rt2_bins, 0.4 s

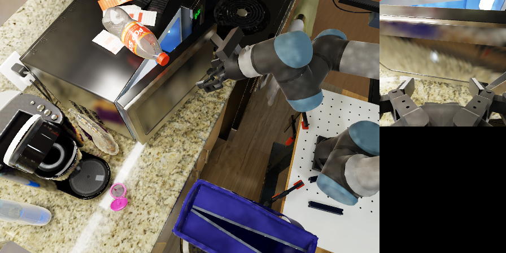R 520 14 666, 67 -7 -74, -17 -98 -7, 85. Camera 412 457 1310, 14 -38 -91, -94 -34 0

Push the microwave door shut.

0 131 142 123 116 105 146 0
